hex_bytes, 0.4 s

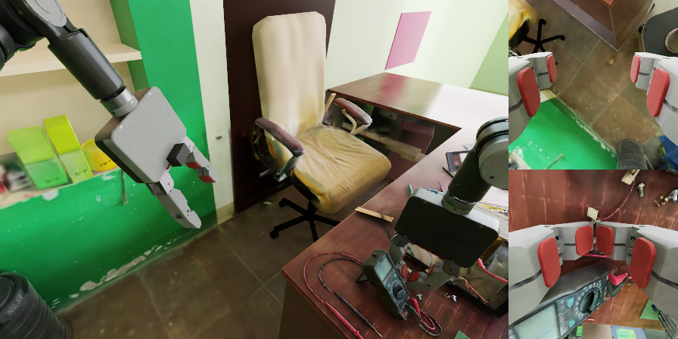R 387 591 342, 0 100 1, 70 0 -71, 7. L -123 392 428, 33 93 18, -24 27 -93, 106. Base. Camera 607, 0 58 82, 100 0 0

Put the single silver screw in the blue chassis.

8607E459082D8178B1EE5800800800800800800001800800800
